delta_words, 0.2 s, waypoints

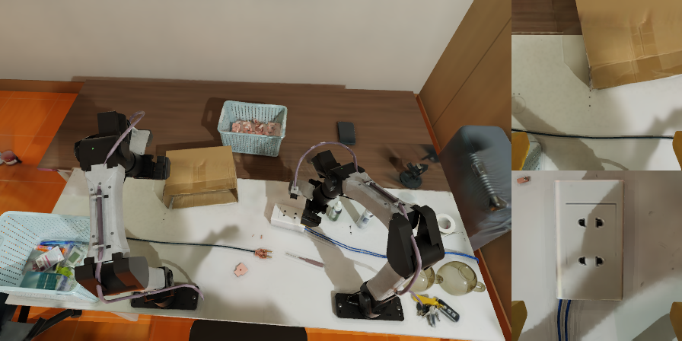R 176 885 464, -35 93 7, 25 2 97, 94. L -302 688 477, 3 89 45, 100 -1 -5, 94. Camera 993, 1 82 57, 100 -1 0

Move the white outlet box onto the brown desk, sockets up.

R left 16 down 18 away 1 tipaway 0 L right 0
